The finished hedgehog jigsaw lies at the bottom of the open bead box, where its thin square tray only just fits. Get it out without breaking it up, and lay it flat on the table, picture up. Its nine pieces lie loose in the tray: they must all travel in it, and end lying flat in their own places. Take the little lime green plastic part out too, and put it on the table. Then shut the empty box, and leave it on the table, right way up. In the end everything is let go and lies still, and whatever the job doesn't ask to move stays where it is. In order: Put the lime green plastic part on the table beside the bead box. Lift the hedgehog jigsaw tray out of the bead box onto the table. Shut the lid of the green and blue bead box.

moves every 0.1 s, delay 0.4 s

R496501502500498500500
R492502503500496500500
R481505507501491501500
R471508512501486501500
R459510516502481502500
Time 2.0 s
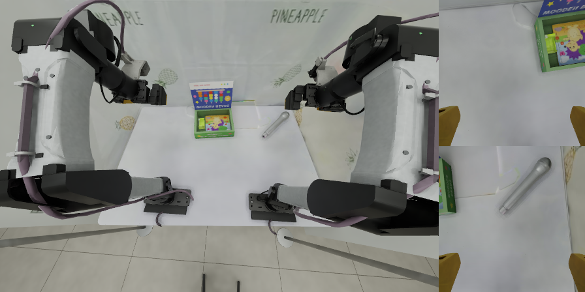C561 R576579333502588548600501495094 L440578340505588547600499492094

R452511519503477503500
R443515522502472504495
R437517523502469504495
R430520525502466504495
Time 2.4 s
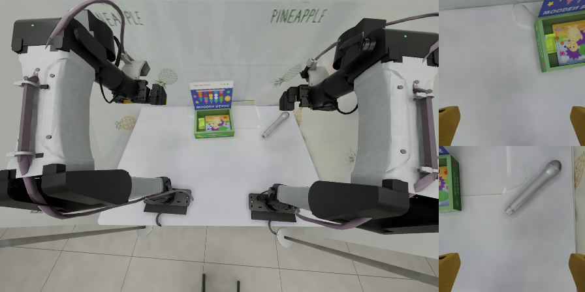C561 R568580336496587548600501506094 L440578340505588547600499492094

R426520525502464505500
R423520525502462505500
R421520525502460505500
R419516526504459505495
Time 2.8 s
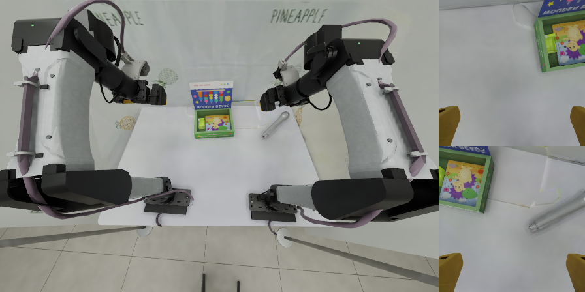C561 R552584344482586548595502532089 L440578340505588547600499492094

R418509528507458506495
R420506527508459507500
R421506526508459508500
R425512524507461508500
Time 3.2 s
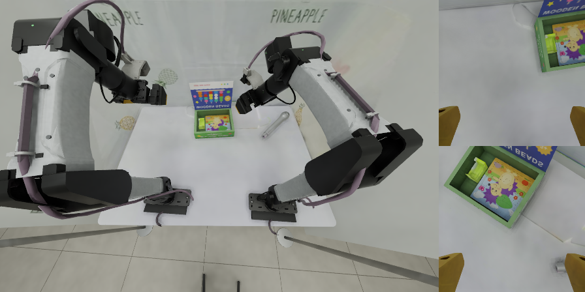C561 R525595354460585534572506569085 L440578340505588547600499492094

R429518521506463508500
R437529517505466507494
R443535515506469507494
R452540510505473506500
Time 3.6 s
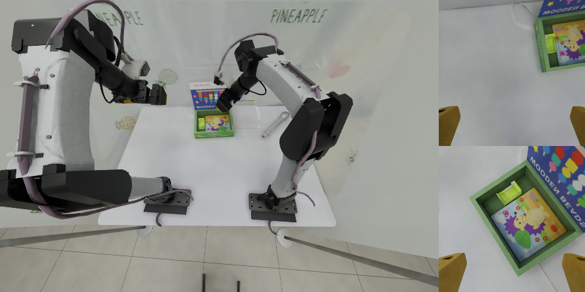C561 R501601365446582519540505592083 L440578340505588547600499492094

R459542507504477506500
R471538504503483506500
R479534503503488506500
R486523501503492505500
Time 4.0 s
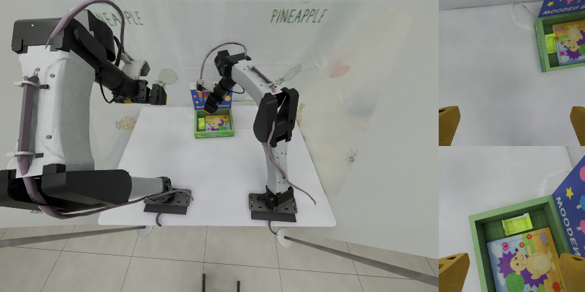C561 R485613371440580505514504599077 L440578340505588547600499492094

R491520495500494503500
R493516493498496502500
R493511493498496502500
R492507494498497502500
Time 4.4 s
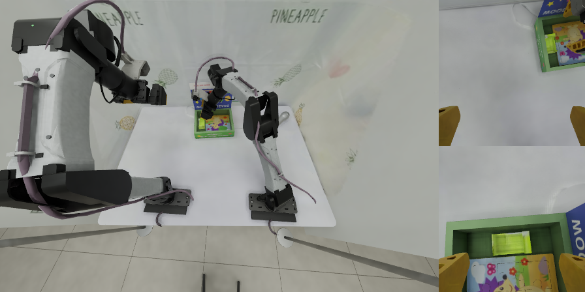C561 R478626374438578499499500600077 L440578340505588547600499492094

R492506495498497503500
R492506495498497503500
R493506495498497502500
R493506495498497502500
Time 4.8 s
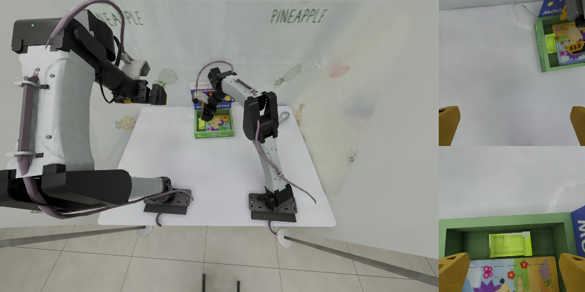C561 R478629374438578499498500600077 L440578340505588547600499492094

R493506495498497502500
R493506495498497502500
R493506495498497502500
R493506495498497502500
R493506495498497502500
R494504496499498502500
R496501498
R498499499
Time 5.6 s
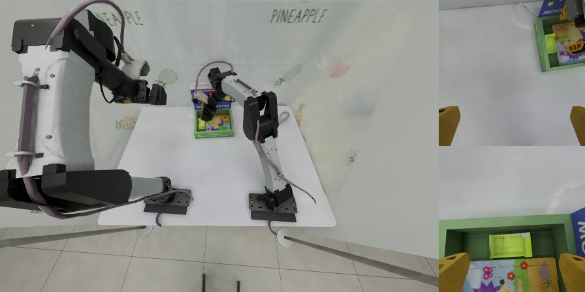C561 R477630374437578498497500600077 L440578340505588547600499492094

hold
hold
hold
hold
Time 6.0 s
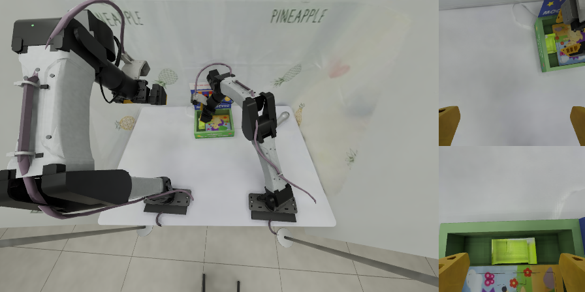C561 R476631373437577496495501600077 L440578340505588547600499492094

R500498500
R500498499
R500498499
R499501499
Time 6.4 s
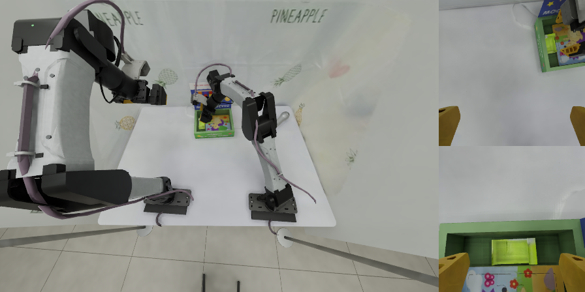C561 R476631373436577496495501600077 L440578340505588547600499492094

R498504498500499500500
R498512497
R498521496499498500500
R499531493497498499500
R502540489495498497500
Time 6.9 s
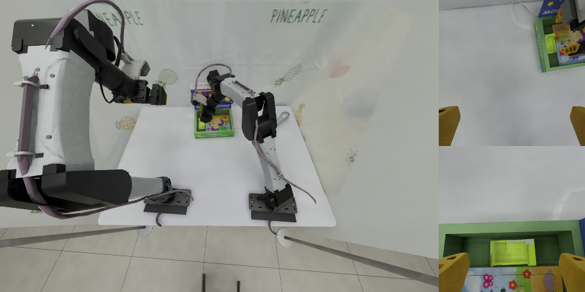C561 R476632374436577496495500600077 L440578340505588547600499492094

R504547487493499496500
R505553484491499495500
R502537493496500497500
R501520499
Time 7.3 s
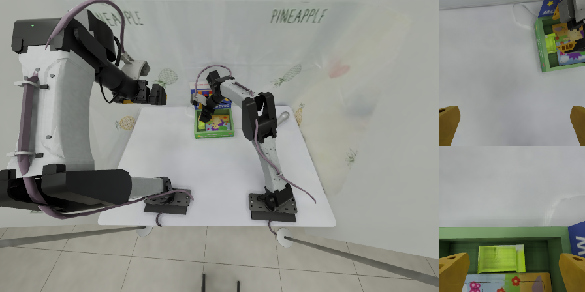C561 R473633377433574502494492600077 L440578340505588547600499492094

R500508501
R501506501
R501505500500500499495
R501505500500500499495
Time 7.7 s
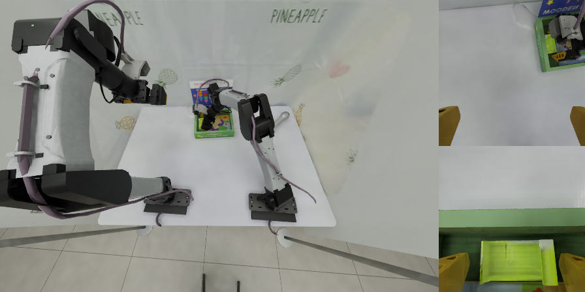C561 R475647372436577495493501600077 L440578340505588547600499492094

R501505500500500499492
R501504501500500499492
R500504501500500499492
R501504501500500499492
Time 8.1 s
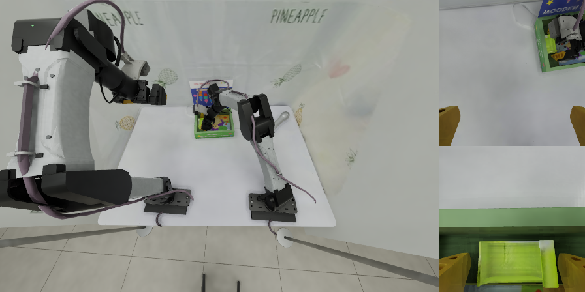C561 R475647372436576495493501600074 L440578340505588547600499492094

R501504501500500499492
R500503501500500499492
R501503501500500499495
R501503501500500499495
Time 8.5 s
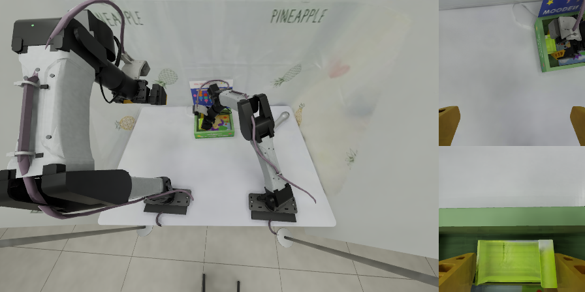C561 R475648372436576495493501600062 L440578340505588547600499492094

R500503501500500499506
R501503501
R501503501
R500503501
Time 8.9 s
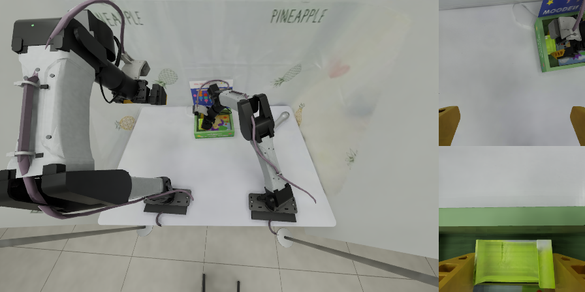C561 R475648372436577495493501600060 L440578340505588547600499492094

R500503501
R501503501
R501503501
R500503501
R500503501
R501503501
R500503501
R500503501
R500503501
R500503501
R501503501
R501503501
R500503501
R500503501
R500503501
R500503501
R500503501
R501503501
R501503501
R500503501
R500503501
R501496501
R501490501
R501475501
R500461503
R499449505503501502500
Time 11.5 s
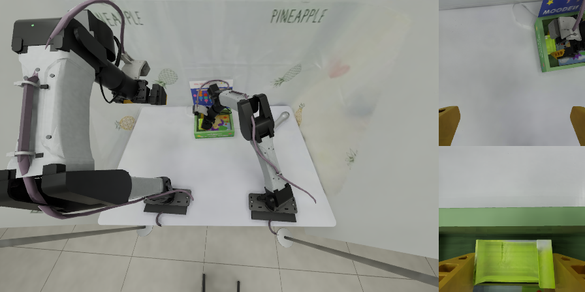C561 R475648372436576495493501600060 L440578340505588547600499492094

R500443506504502502500
R511446500505507502500
R520448496506513503500
R537456486505521502500
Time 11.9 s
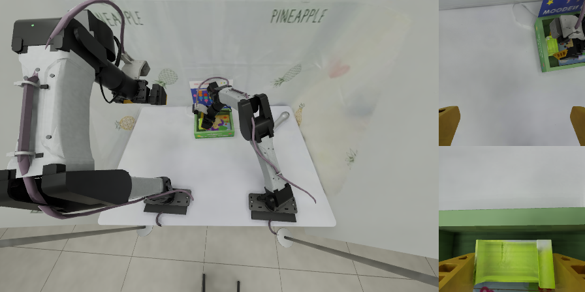C561 R475644371438578491492505600060 L440578340505588547600499492094

R548462481503527502500
R563471476501534501500
R572478475499539500500
R577482472498542500500 L506504503499500499500
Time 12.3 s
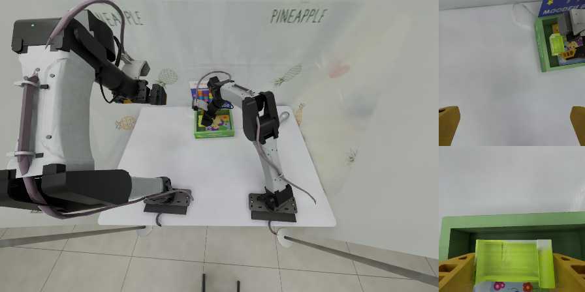C561 R477636368437578496497503600060 L440578340505588547600499492094

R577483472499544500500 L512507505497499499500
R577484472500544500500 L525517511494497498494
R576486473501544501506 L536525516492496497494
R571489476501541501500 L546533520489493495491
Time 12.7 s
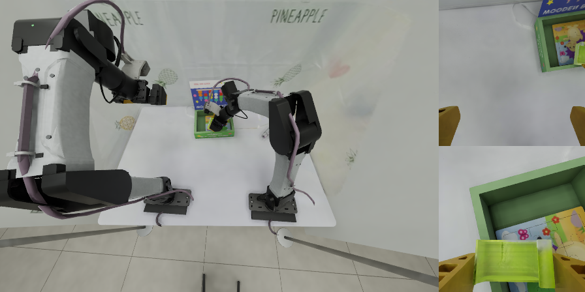C561 R495631358438577516525501597060 L440578340505588547600499492094

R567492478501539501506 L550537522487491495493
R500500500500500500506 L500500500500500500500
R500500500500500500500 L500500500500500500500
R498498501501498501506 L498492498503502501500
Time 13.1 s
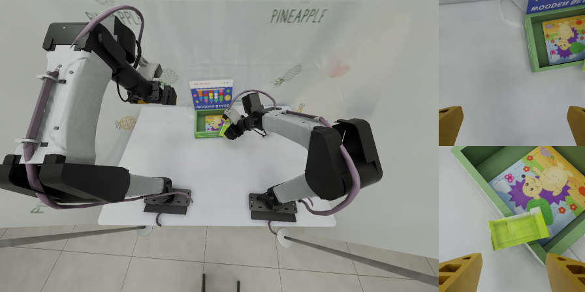C561 R520629344452578540565501576053 L452584344509591540599495490085

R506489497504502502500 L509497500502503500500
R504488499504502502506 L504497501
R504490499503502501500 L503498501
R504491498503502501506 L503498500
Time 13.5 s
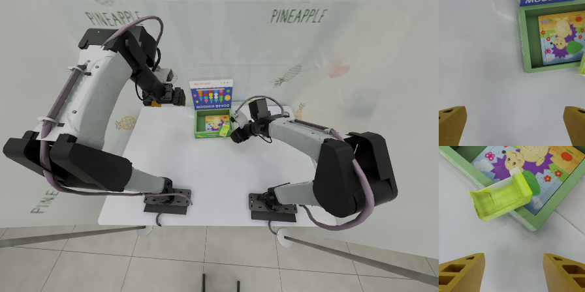C561 R523632343456580540570503571049 L455588347509593535600493493082

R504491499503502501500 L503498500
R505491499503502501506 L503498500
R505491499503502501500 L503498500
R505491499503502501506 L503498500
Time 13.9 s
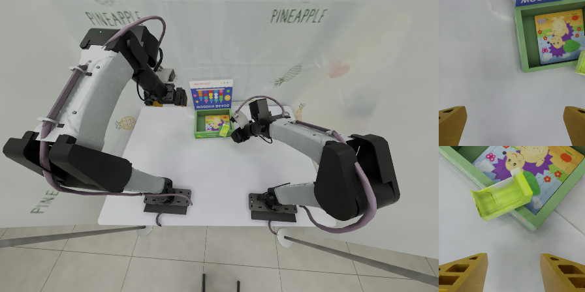C561 R523631343456580541570502571043 L456588346509593535599493492082

R504491499503502501500 L503498500
R504491499503502501506 L503498500
R504491499503502501500 L502498500
R505491499503502501506
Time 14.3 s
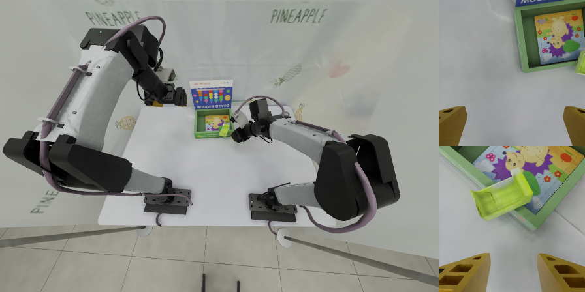C561 R523631343456580541570502571038 L456588346509593535599493492082

R505491499503502501500
R504493499502502501506
R504495498
R504495498501502501506
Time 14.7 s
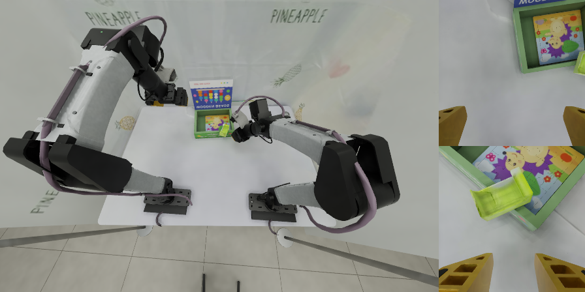C561 R523631343456580541570502571034 L457588347509593536599493491082

R504495499
R504495499502502501506
R504495498
R504495498501502501506
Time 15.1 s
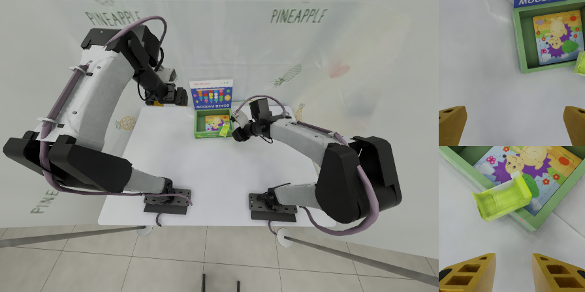C561 R523630343455579542570502571029 L457588347509593536599493491082

R504495499
R504495500502502501506
R504495500
R504495500502502501506
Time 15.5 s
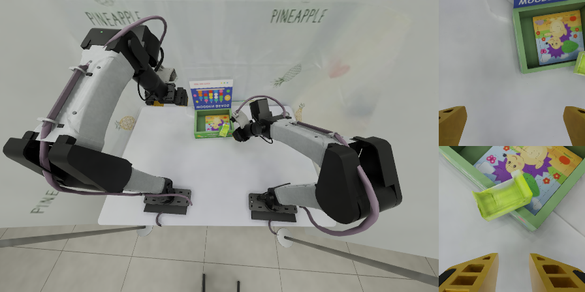C561 R523630343455579542570502571024 L457588347510593536599493491082

R504495500
R504495500502502501506
R504495500
R504495500502502501506
